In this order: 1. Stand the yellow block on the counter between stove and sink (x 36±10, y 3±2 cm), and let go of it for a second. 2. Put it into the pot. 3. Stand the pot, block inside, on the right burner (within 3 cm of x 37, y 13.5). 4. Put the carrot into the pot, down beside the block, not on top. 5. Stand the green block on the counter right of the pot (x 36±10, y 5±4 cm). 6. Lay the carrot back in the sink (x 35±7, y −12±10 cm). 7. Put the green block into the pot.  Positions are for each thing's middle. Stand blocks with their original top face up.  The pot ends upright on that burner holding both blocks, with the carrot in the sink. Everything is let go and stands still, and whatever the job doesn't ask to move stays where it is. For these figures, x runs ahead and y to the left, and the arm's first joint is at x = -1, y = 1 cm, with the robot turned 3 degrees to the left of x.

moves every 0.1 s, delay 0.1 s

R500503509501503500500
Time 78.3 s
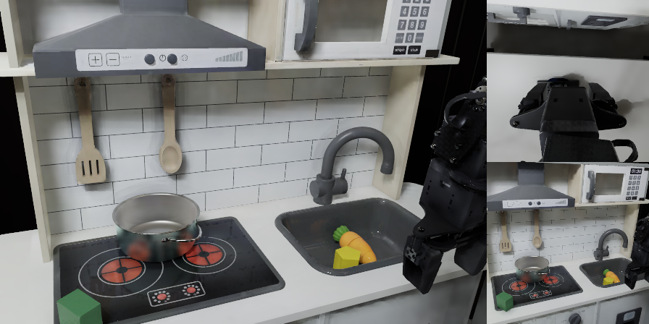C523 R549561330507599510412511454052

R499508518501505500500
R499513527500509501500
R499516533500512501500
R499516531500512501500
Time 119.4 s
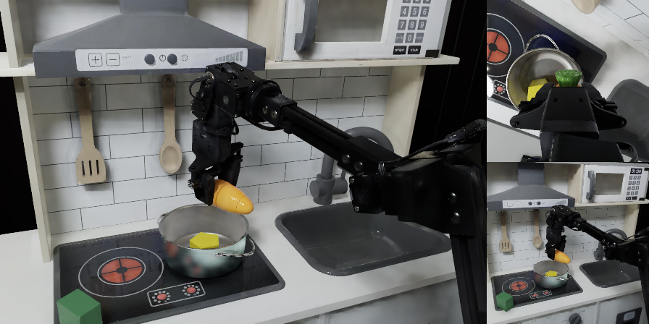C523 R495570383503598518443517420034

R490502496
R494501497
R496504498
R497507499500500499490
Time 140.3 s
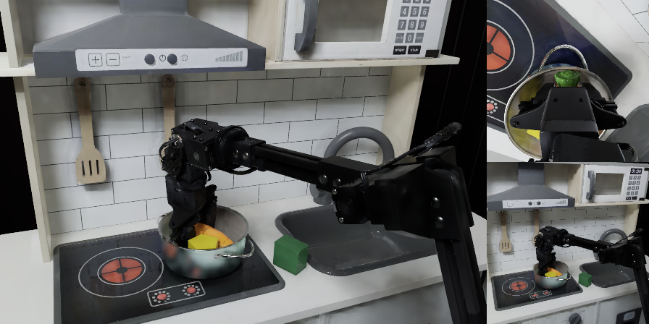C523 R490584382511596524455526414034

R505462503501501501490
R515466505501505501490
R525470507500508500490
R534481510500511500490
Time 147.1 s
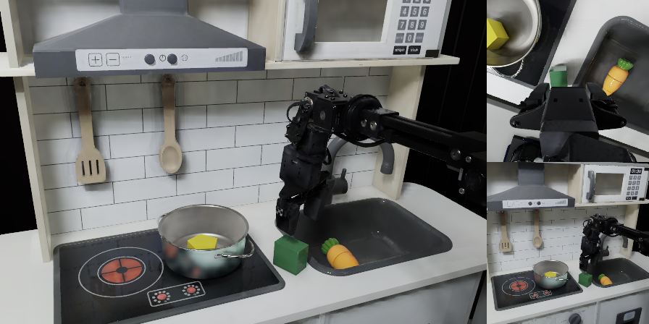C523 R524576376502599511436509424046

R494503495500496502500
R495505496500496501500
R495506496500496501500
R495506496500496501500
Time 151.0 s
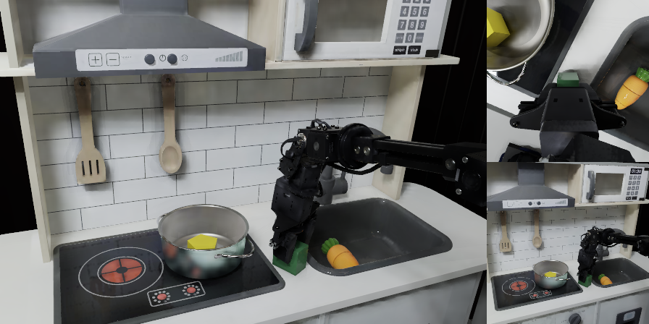C523 R522586374499600509439507421025

R491463502500504500490
R485455504501507500490
R475459507501512500490
R465467507501515500490
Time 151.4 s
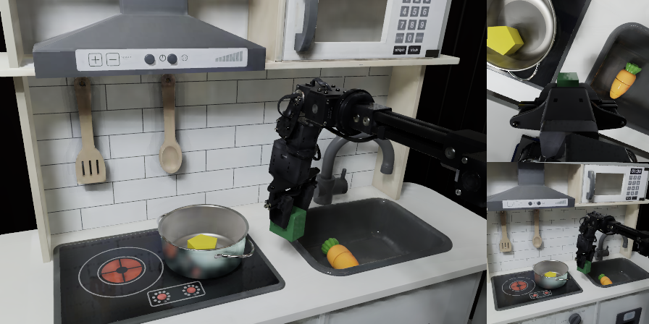C523 R517569375498600510430506429025

R461486507500516499490
R461498507499516499490
R475503503499509499490
R478513503499508499490
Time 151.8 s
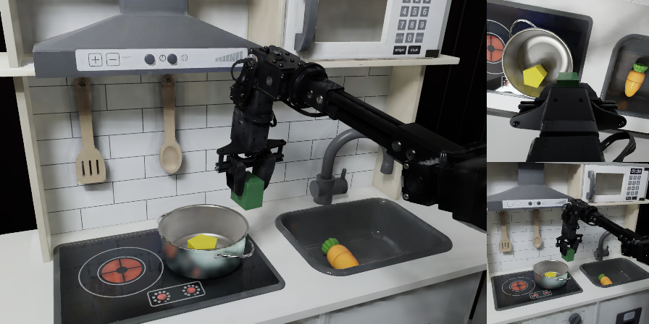C523 R504565378500600509417505444025

R475520505500513499490
R477519504499509499490
R483523502499505499490
R489523502501505500490
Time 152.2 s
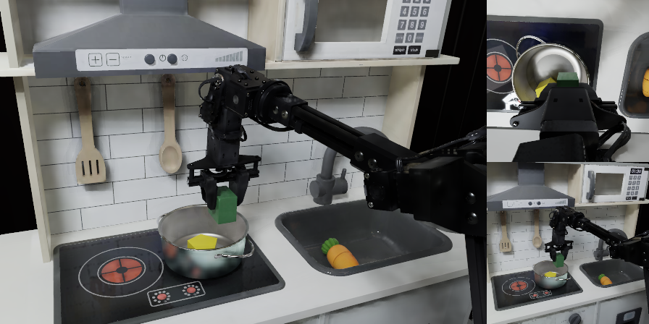C523 R496572379502600508410505457025

R491523501500504499490
R493519500
R496516500500501499490
R498514500
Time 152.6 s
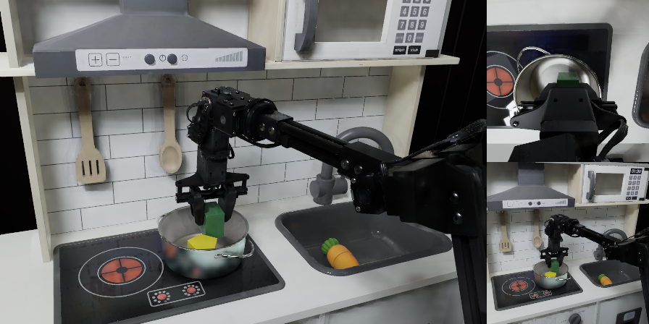C523 R494579380503600508408506460025

R499512499
R499509500
R498508499
R498508499
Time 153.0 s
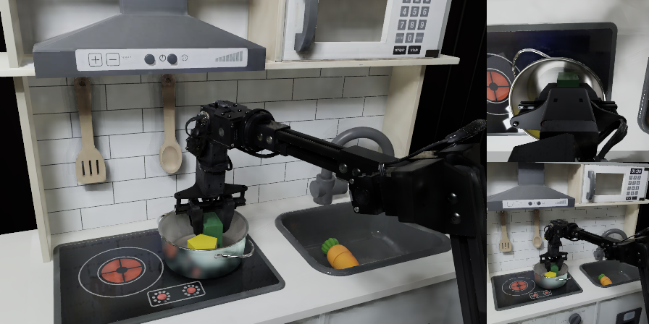C523 R493582380503600508408506461025

R499509500500501500490
R499509500
R500506500
R500503500
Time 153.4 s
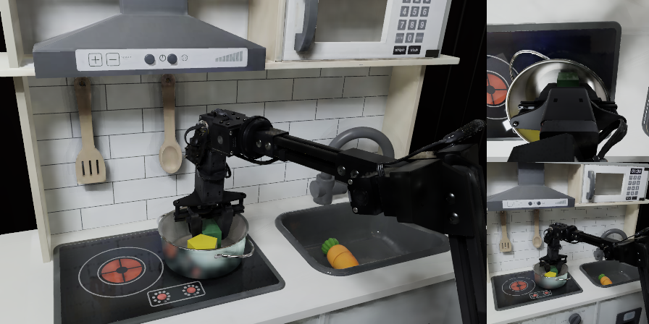C523 R493585380503600508408506461025

R499502500
R500502500
hold
R500502500
R500502500
R500503500
R500503500
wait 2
R500503500
R500502500
R500502499
R500502500500501499514
R500501500500501499509
R500501499500500499507
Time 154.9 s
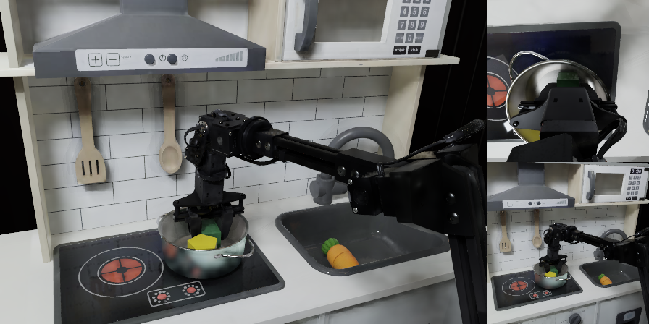C523 R493585380503600508408506462035

hold
hold
hold
R500487500
R500477500
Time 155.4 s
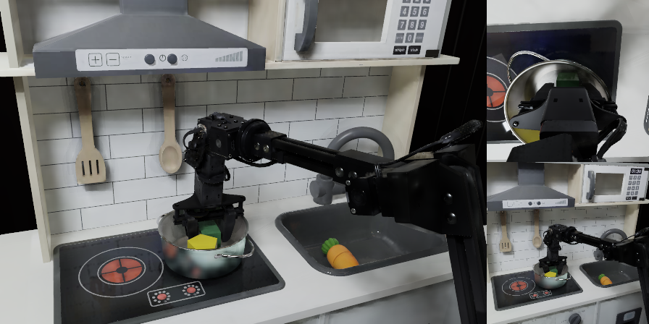C523 R493585380504600508408507462034

R504468497
R509462493
R520462485502499502518
R530462478503498503518
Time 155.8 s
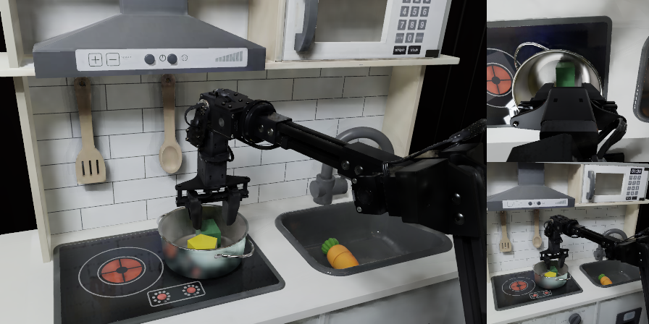C523 R496574377504600508408507462041

R533470475503498502511
R530478479503499502500
R525483483
R517488489
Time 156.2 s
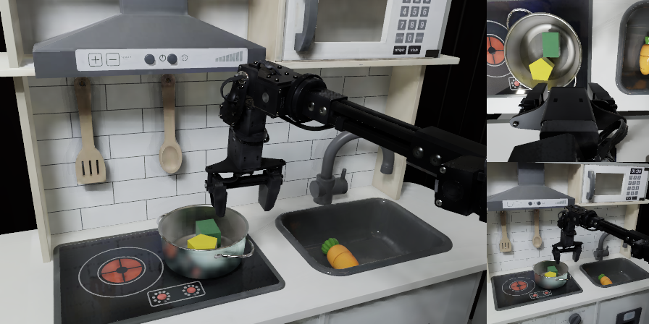C523 R506566368503599510408506462051

R514491491
R513493491
R513493491501498501500
R511494493
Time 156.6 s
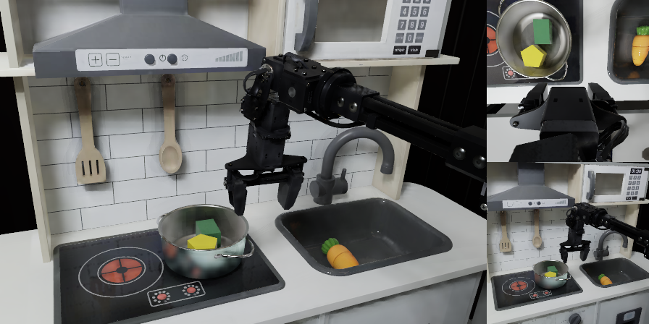C523 R511564365502599511408506461051

R509495494
R506496496
R506496496
R507496495
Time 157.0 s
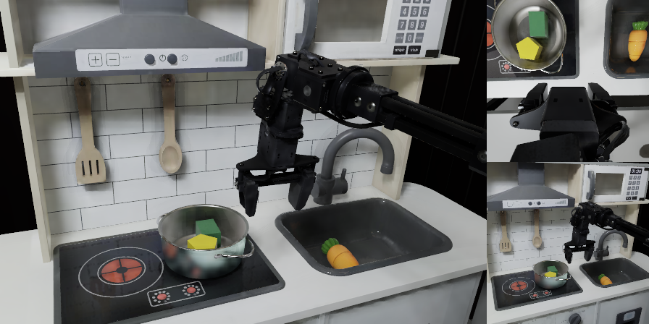C523 R513563363502599512408506461051

R508496495
R507496495501498501500
R504497497
R503497499
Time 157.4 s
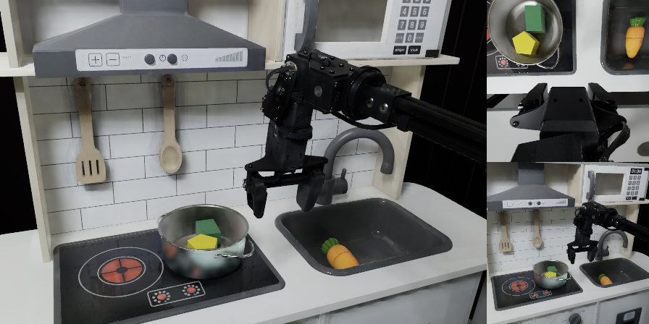C523 R516563361502599512408507461051

R502498500
R502498499
R501498499
R501498499
hold
R502499499
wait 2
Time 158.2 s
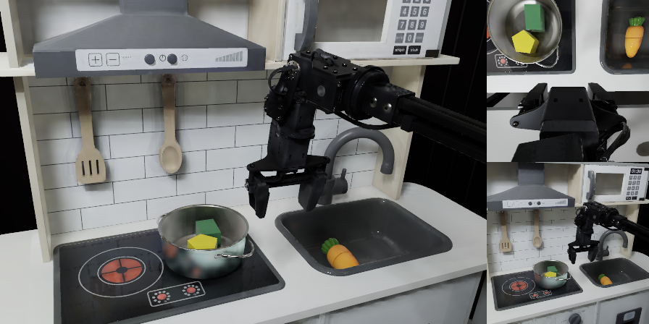C523 R516563361502599512408507461051

hold
hold
hold
hold
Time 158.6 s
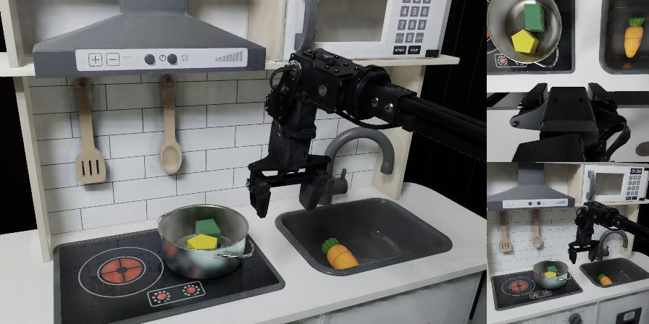C523 R516562361502599513409507460051

hold
hold
hold
hold
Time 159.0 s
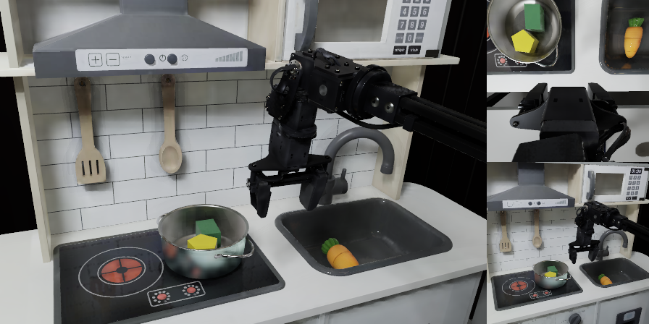C523 R516562361502599513409507460051

hold
hold
hold
hold
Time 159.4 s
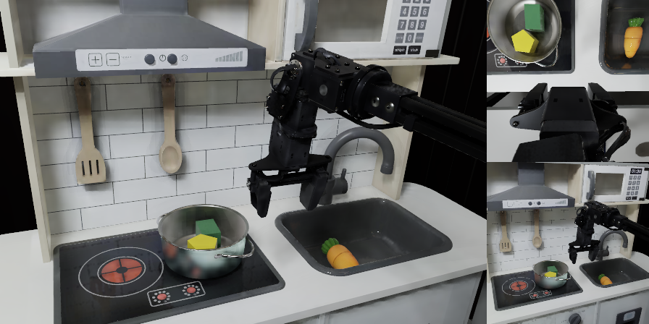C523 R516562361502599513409507460051

hold
hold
hold
hold
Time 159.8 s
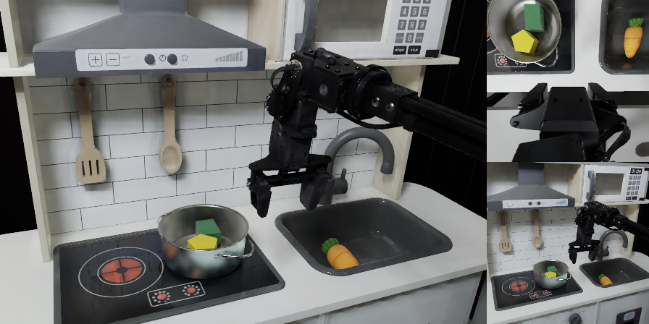C523 R516562361502599513409507460051

done
